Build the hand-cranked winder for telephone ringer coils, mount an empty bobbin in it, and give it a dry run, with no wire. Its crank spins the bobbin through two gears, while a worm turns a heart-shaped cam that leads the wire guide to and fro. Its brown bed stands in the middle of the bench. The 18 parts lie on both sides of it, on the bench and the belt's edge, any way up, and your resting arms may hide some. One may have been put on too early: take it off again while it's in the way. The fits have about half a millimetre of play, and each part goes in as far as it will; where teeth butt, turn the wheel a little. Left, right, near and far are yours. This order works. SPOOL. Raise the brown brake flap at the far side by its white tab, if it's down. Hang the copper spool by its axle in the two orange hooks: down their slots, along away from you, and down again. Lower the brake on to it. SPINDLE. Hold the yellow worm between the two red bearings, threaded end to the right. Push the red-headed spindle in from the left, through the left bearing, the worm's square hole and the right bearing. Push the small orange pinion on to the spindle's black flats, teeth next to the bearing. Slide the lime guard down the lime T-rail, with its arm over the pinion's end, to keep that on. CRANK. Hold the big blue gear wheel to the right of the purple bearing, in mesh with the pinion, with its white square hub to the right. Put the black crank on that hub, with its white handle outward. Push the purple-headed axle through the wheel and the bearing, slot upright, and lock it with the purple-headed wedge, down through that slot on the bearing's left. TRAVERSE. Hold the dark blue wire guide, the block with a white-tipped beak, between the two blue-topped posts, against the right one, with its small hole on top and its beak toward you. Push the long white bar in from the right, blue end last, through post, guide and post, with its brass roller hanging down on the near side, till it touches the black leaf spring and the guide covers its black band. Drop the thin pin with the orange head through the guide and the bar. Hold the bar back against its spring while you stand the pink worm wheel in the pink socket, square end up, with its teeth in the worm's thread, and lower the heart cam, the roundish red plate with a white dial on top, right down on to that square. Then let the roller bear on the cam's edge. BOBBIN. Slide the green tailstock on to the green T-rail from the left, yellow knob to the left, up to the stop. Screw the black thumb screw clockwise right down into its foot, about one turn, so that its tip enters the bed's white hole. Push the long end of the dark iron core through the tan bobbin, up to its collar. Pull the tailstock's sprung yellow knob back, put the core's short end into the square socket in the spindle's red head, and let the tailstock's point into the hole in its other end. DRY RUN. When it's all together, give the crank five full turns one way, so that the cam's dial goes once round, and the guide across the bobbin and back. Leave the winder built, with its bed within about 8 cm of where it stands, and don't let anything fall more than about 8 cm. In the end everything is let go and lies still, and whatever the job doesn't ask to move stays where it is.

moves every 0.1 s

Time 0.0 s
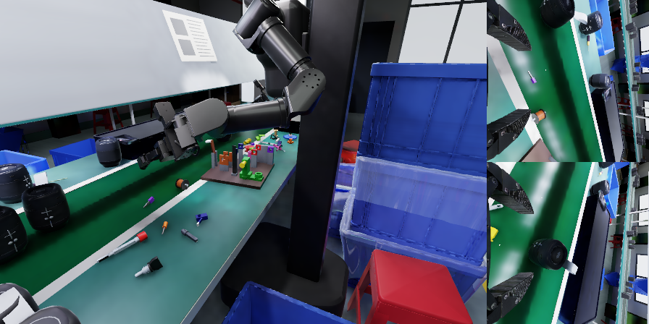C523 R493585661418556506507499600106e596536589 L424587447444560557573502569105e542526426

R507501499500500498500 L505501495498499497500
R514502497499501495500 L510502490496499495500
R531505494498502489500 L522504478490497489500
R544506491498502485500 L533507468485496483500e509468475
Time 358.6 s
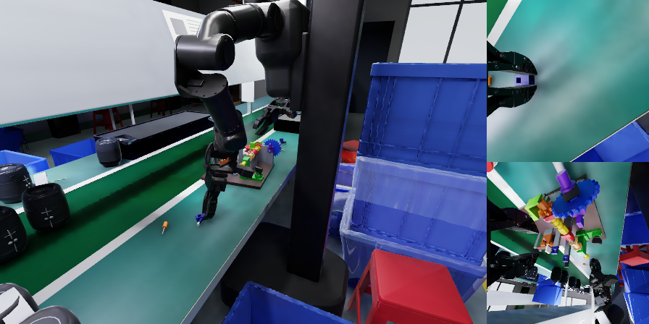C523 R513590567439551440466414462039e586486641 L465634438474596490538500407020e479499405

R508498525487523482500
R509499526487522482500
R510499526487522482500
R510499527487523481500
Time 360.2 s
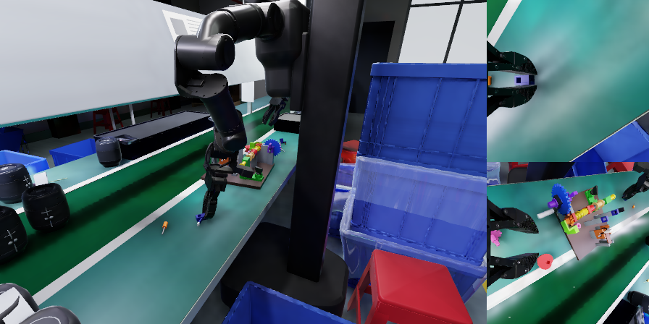C523 R531590605455581463435499576039e593460638 L465634438474596490538500407020e479499405

R502500505500502498500
R501500503
hold
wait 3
L500494500
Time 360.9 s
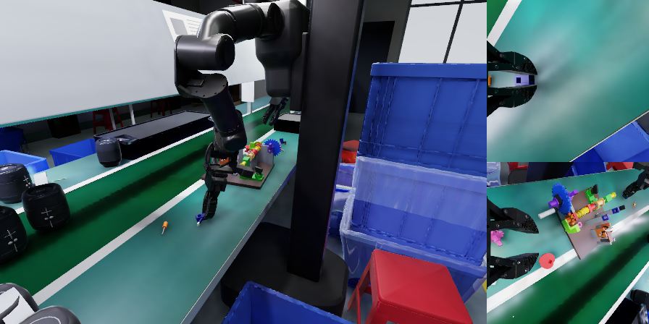C523 R531590605455581463436499577039e593460638 L466634437474596490538500407020e479498405

L501488500
L501472502
L502460504
L503447508502499498490
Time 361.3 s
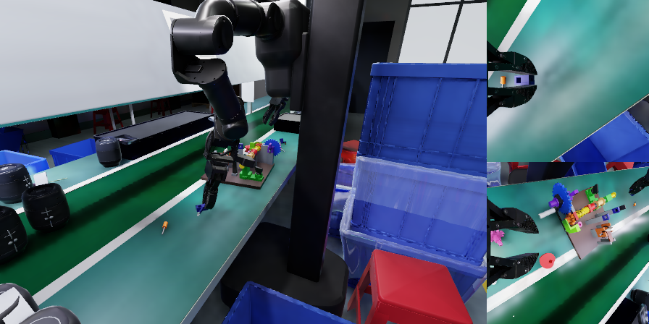C523 R531590606455582463436499577039e593460638 L467621438475596490538500408020e478487403

L503440511503499497490
L500436513504499497490
L500436515505498497490
L501439524507496495490
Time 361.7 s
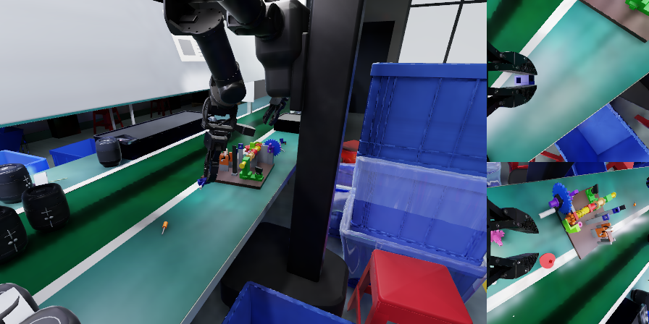C523 R531590606455582463436499577039e593460638 L470596441482598494542502409020e479462402

L503442532510495493490
L504451547515493489490
L506460555518491486490
L504473563521491485490
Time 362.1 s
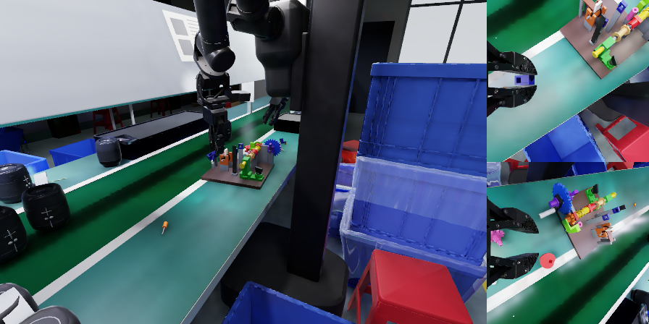C523 R531590606455582463436499577039e593460638 L476579460503599514555510417020e484445405

L505483565521490484490
L506492565522489483490
L509496565522489482490
L510499563521488481490
